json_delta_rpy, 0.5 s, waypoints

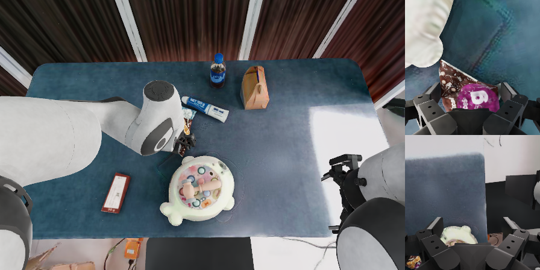R 335 -251 310, 0 1 -100, -100 3 0, 85. L 566 111 17, 0 0 -100, 17 99 0, 85. Camera 263 -7 767, 42 3 -91, 4 -100 -1

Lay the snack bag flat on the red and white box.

{"left": {"position": {"x": 4.0, "y": -0.2, "z": -5.8}, "rotation": {"roll": -0.1, "pitch": -0.2, "yaw": 0.1}}}
